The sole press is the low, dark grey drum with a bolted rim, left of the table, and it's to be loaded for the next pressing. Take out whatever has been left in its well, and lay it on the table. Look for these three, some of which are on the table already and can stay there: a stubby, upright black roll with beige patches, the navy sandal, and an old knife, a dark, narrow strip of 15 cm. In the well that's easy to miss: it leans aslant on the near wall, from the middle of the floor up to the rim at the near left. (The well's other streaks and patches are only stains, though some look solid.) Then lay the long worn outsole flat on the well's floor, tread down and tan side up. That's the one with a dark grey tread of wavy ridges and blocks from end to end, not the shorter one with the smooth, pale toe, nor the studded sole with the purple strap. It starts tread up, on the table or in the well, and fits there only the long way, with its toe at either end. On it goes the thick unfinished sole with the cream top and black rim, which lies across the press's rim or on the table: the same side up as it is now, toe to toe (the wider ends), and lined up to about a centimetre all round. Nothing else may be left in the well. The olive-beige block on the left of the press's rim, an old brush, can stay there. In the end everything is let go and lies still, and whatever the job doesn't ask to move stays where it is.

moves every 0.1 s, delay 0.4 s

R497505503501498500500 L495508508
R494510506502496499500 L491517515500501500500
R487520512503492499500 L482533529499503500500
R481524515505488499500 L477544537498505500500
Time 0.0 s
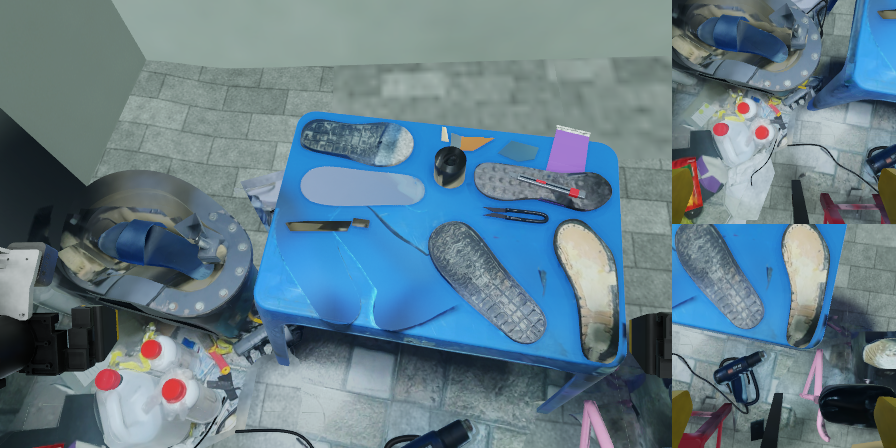C565 R586640284500591542600501499094 L411642286497587550600504499094

R476532518505484499500 L474552543498507500500
R473536520506482499500 L474555544499508500500
R469540521506480499500 L474555544499509499500
R468542521505479499500 L475555544499509499500
R468543521505478499500 L475555545500509499500
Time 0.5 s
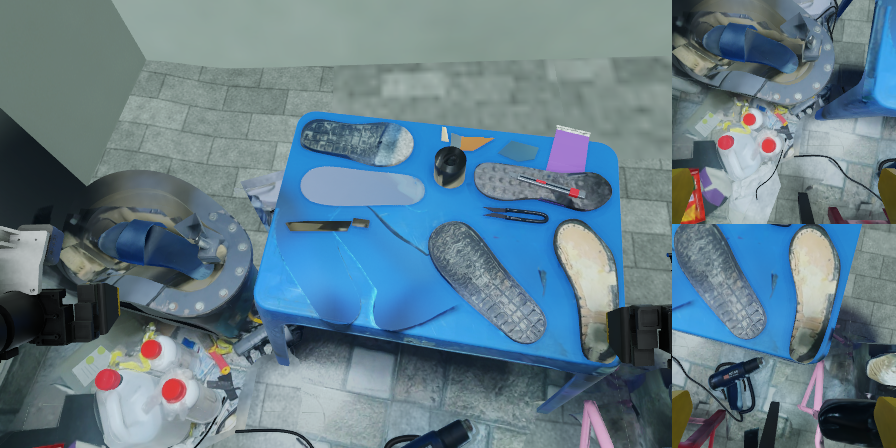C565 R584649290498590545600499505094 L405653297495586550600505500094

R469547521504477499500 L475555545500509499500
R469551519503477499500 L475555544500508499500
R469551518503476499500 L475552547502508500500
R471548515504477499500 L473545551505508501500
R473544512504477499500 L473542553505508501500
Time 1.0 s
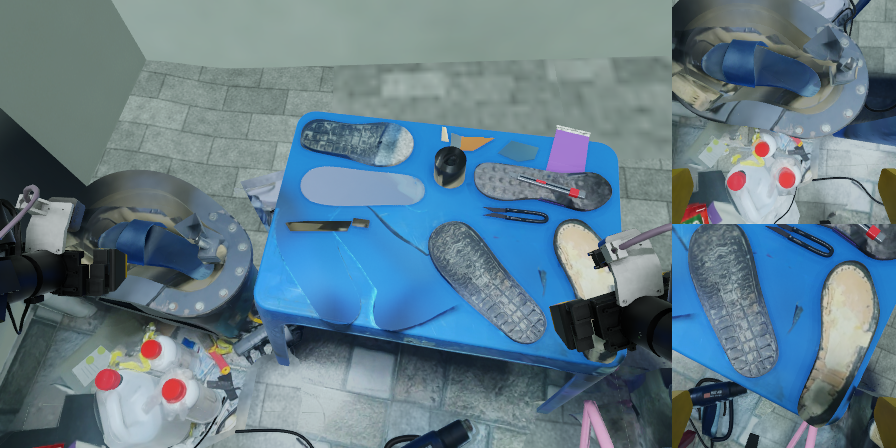C565 R573666301490585552596494528094 L392677318498586550600506493094

R478538507503480500500 L473544552505508501500
R481533504502482500500 L473547552505508501500
R485525500500487501500 L475546549505508501500
R488518497498490501500 L475544547506508501500
R490509497499493502500 L478542543506508501500
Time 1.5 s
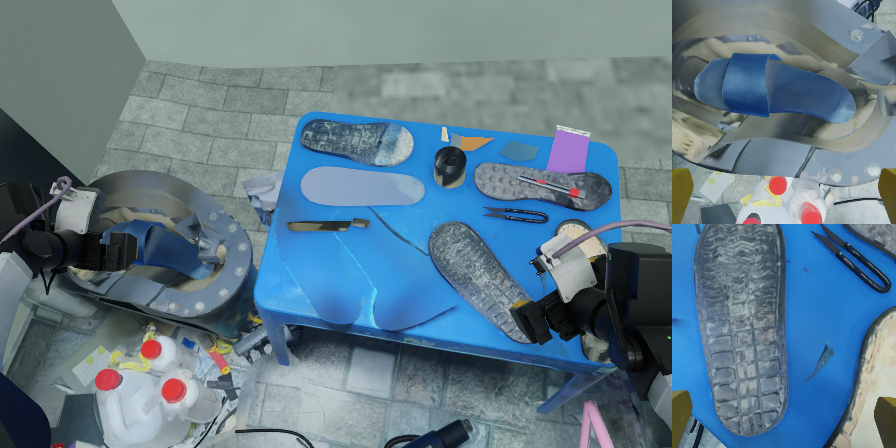C565 R565685309481582554587488549094 L383700335501587549599506487094

R491504499500495502500 L479542540506508501500
R491501499500496502500 L483535535506507501500
R492501500500497502500 L486530529506507502500
R492501500500497502500 L492519518505506501500
R492501500500497502500 L496512510503505500500
